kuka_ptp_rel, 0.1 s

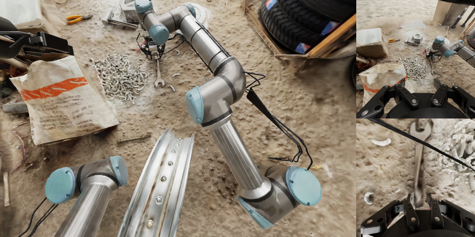R joints 120 -17 20 -94 -89 20, 711 154 3, 1 2 -100, -18 98 2, 50. L joints -76 -53 -112 -76 83 -168, 372 336 426, 50 -1 -87, 1 -100 1, 88. Camera 91 -7 734, 27 3 -96, 0 -100 -3

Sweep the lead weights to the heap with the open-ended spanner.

R: PTP_REL {A1 0.01, A2 0.16, A3 -0.41, A4 0.23, A5 0.03, A6 0.01}
R: GRIP(29.8)
